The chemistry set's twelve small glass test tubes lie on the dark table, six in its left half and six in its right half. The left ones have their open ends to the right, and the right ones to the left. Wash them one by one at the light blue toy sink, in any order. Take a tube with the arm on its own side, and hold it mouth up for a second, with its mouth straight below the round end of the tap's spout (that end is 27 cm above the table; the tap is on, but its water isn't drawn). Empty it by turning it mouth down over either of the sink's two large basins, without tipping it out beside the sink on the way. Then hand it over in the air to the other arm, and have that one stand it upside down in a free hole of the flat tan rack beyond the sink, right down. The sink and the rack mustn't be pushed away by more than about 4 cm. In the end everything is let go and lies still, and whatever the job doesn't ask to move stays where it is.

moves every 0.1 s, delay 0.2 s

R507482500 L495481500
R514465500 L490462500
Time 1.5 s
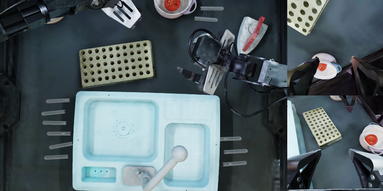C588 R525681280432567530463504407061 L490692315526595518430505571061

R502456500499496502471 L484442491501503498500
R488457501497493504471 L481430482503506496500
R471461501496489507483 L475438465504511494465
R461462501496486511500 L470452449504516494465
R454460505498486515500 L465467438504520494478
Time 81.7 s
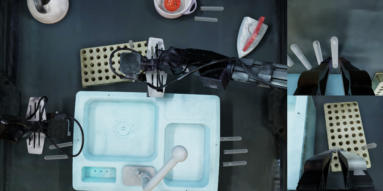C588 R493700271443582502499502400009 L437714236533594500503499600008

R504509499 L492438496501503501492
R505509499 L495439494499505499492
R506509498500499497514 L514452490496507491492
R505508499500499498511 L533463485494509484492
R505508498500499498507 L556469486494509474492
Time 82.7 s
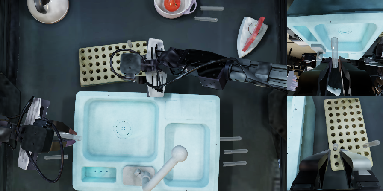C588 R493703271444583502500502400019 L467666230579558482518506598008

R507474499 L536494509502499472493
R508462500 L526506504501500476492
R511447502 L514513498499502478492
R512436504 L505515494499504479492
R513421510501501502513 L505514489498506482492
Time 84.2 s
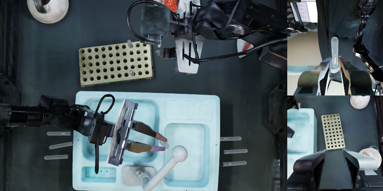C588 R508654282447585504495502400031 L516658225594478473527499596008

R500490500 L502510488501503503493
R500490500 L499511489501503503493
R500490500 L498511490501503503492
R500490500 L497511490501503502493
R499492500 L497511490501502502493
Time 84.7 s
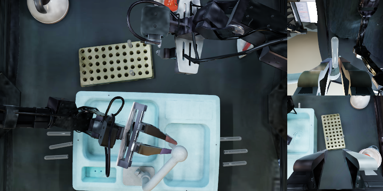C588 R508653282447585504495502400031 L518657224594478473528499596008

R499494500 L497511490501502502493
R499494500 L497512490501503503493
R500494501 L497512490501503503493
R500494501 L497512490501503503493
R500495500 L497511490501502502493
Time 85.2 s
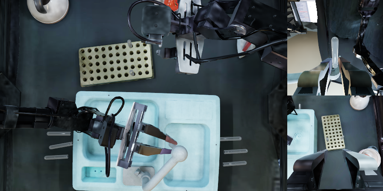C588 R508653282447585504495502400031 L518657224594478473528499596008

R500494500 L498511490501502502493
R500495500 L498511490501503502493
R500495500 L497511490501503502493
R500494500 L497511490501503503493
R500495500 L497511490501503503493
R500494500 L497511491501502502493
R500494500 L497511490501502502493
R500495500 L497510490501503502493
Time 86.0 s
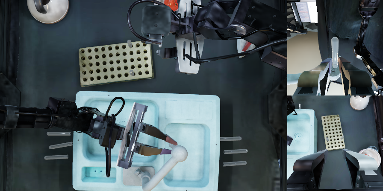C588 R508653282447585504495502400031 L518657224594478473528499596008

R500494500 L497511490501503502493
R500494500 L497511490501503502493
R500494500 L497511490501502502493
R500494500 L497512490501502503493
R500495500 L497512490501503503493
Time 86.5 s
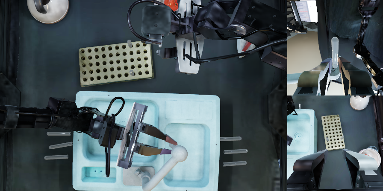C588 R508653282447585504495502400031 L518657224594478473528499596008

R499495500 L497512490501503503493
R500498500 L497510490501503502493
L497511491501502503493
L497511491501502503493
L497511490501503502493
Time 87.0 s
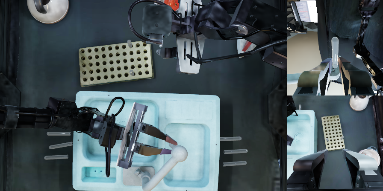C588 R508652282446584504495502400031 L518657224594478473528499596008

L497510490501503502493
L497511490501503502493
L497512491501502503493
L497510490501502502493
L497511491501502502493
L497511490501503502493
L497511490501503502493
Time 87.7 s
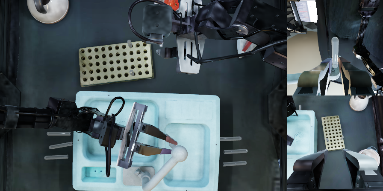C588 R508652282446584505495502400031 L519657224594478473528499596008

L476510496508500504493
L455510502515498505493
L442509506526496504493
L439511509534495503493
L450514510545495501493
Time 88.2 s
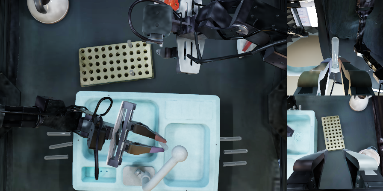C588 R508652282446584505495502400031 L508657226595483473524484596008

L461516508552496499492
L471517507557498497493
L475517506559499496492
L477518506560500496492
L478519503560502497492
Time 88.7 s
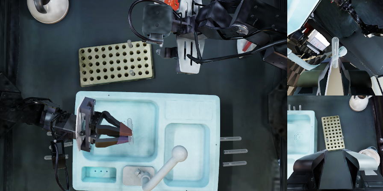C588 R508652282446584505495502400031 L492658231597496474511416553008

L481519500559505496492
L485518497559507496493
L489517494558510495493
L492518493559512495493
L495516495559513494493
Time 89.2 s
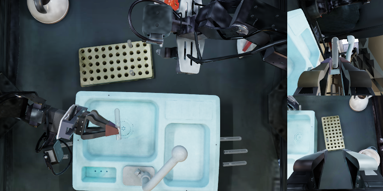C588 R508652282446584505495502400031 L486660232595509471496408460008

L498513496559514493493
L498512499554513493493
L498512502550512494493
L499512503539509496493
L499512502530507498493
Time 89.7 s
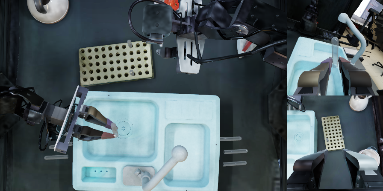C588 R508652282446584505495502400031 L485663233592522468473475407008

L499510500517505500493
L499511499507503502493
L500511498502502503493
L500510497501501503493
L499510496
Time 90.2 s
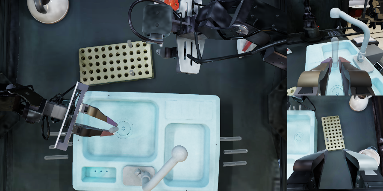C588 R508652282446584505495502400031 L485663235591526469467501405008

L499511496501501503493
L498511513501497504493
L497511530501493505493
L499512550501489506493
L502513560501487507493
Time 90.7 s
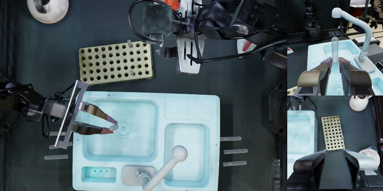C588 R508652282446584505495502400031 L485663239592527473472501404008

L510512563501486506493
L517513561501487505493
R490499500 L521515561500488504493
R481498501500501499500 L522516563499489504493
R474501501 L517516549499492503493
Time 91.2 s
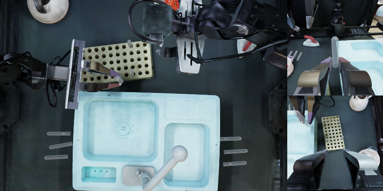C588 R507651282445583505495502400031 L490663268595531494494501400008

R472506497 L511516535499494503493
R474508496 L506514515499498503493
R476508497 L503513504
R482507497 L502513498499501503493
R487507496 L501513496499501503493
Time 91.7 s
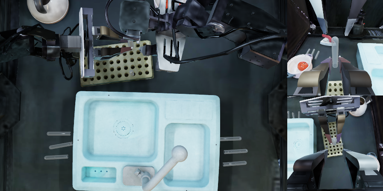C588 R496651283446584506493502400031 L494664284595531504504501400008

R492505496500499499494 L501513496499501503493
R495504496500499499494 L501513496499501503493
R497504497 L501512496499502503493
R498503496 L501512496499502503493
R498504496 L501512496499501503493
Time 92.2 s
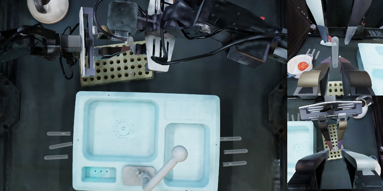C588 R494651283446584506493502400026 L494664284595531504503501400008

R498504496 L500513496499501503493
R498504496500499499474 L500513496499501503493
R498504496500499499474 L500513496499501503493
R499503497500499499487 L501513496499501503493
R498503496499499499492 L501512497499501503493
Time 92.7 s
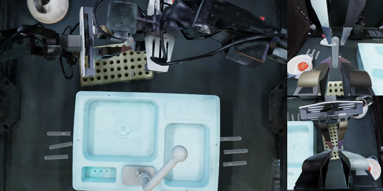C588 R494652283446584506493503400009 L494664284595531503503502400008

R498503496499499499492 L500513496499501503493
R499503496499499499492 L500513496499501503493
R498503496 L500513496499501503493
R499503497 L501513496499501503493
R499503497 L500513496499501503493
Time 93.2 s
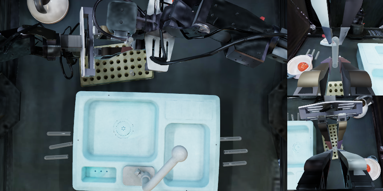C588 R493652283446584506493502400009 L494664284595531503503502400008

R498503497 L500513497499500503492
R498503496 L501513496499501503493
R499504497 L500513496498501503493
R498503496 L500514496498501503493
R498503496 L500514496499501503493
R498503496 L500513496499501503492
R498503497 L500512496499501503493
R498503496 L500513496498501503493
R498503497 L500514496498501503492
R498503497 L500513496499501503492
R498503496 L500513496499501503492
R499503497 L500513496498501503492
R499503497 L500513496499501503493
R498503496 L500513496499501503492
R499503497 L500513496498501503492
R498503497 L500513496499501503492
R498503496 L500513496499501503492
R498503496 L500513496499501503492
R498503497 L500513496498501503492
R499503497 L500513496498501503492
R499503497 L500513496499501503493
R498503496 L500513496499501503492
R498503496 L500513496499501503518
R499503497 L500513496499501503518
R498503497 L500513496499501503513
R498503497 L500513496498501503500
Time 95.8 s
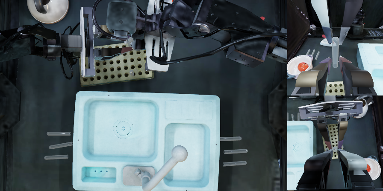C588 R493652283446584505493502400009 L494664284595531504503502400024

R498503497 L500514496499501503500
R499502497 L500514496499501503500
R499502497 L500513496499501503500
R499502497 L489510495499501504500
R499502498 L478505495499501504500
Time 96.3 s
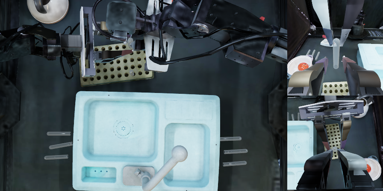C588 R493652282447584505494502400009 L494664284595530504503502400025

R499502498 L469502498493496503500
R499502498 L466500501488490502500
R499502498 L470504505477480501500
R499502498 L474507508468473501500
R500502499 L475514509461468499500
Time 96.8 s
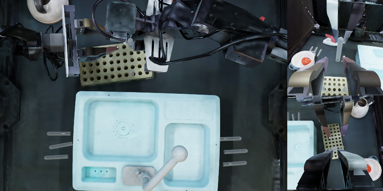C588 R493652282447584505494502400009 L483658286595530512517487402025

L475518506458466498500
L470526503455465497500
L466531499454465497500
L462537494453464497500
L460541489453464498500
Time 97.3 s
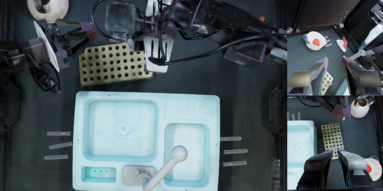C588 R493652282447585505494502400009 L471659291583539540555433450025

L461544479454466499500
L461546471454468500500
R494518500499501492492 L469544455455472501500
R488536502498502484492 L476541443456475501500
R486557503497504477492 L480536428458479502500
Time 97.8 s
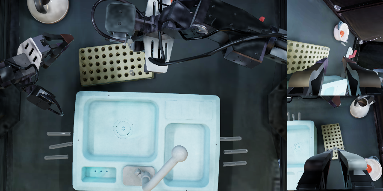C588 R493654282449586505494502400009 L455671283564563543550423539025

R487565502498506475492 L481532422461482504500
R493564503499506480492 L475528420464483508500
R497557502500504486492 L468525422467483511500
R500549503501503495492 L460520429472481514500
R501543503501502501492 L455517435476482515500
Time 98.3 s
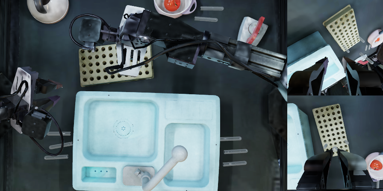C588 R487682282478598503488500401009 L446680250553583516526467591025

R503534501 L455519449482484516500
R504526502 L458520460487485516500
R504515501 L476526477495491511500
R504507502 L492533491501498507500
R503502501 L500534500504501505500
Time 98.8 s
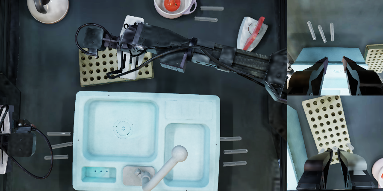C588 R487695283477597505486501401009 L429685227536593497501502600025

R503502501 L502531504505501504500
R503502502 L500523505505501503500
R503501501 L498516505505501503500
R502501502 L496513506505501503500
R502500502 L496512506505502503500
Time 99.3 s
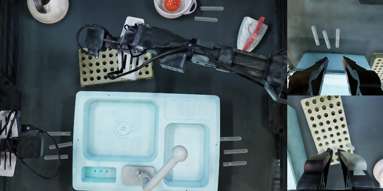C588 R487696283477597504486501401009 L431692226535594497501503600025

R502500502 L496512506505502503500
R502500502 L496511506505501504500
R502500502 L495511506505501504500
R502500502 L496511505505502503500
R502500502 L496511505505502503500
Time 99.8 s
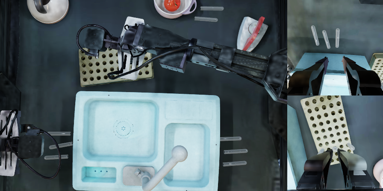C588 R487696283477597504486501401009 L431692226535594497500503600025

R502500502 L496511505505502503500
R502500502 L495511505505502503500
R502500502 L495511505505502503500
R502500502 L495511505505502503500
R502500502 L495511505505502503500
R502501502 L495511505505502503500
L495511505505502503500
L495511505505502503500
L495511505505502504500
L495511505505502504500
L496509504504501503500
L496508503503502502500
L496507503503502502500
L497506502503502502500
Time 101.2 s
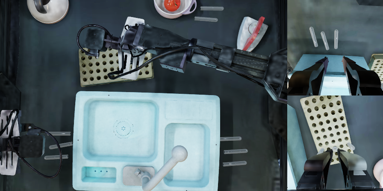C588 R487696283478597504486501401009 L431693227534594499500501600025

L497507503503502502500
L497506502503502502500
R500502499501500501492 L502521503503502502500
R500505499 L507535504503502503500
R499504499501499502492 L509541505504502503500
R499503500 L509542506504502503500
R500504500500500502492 L507542505504502503500
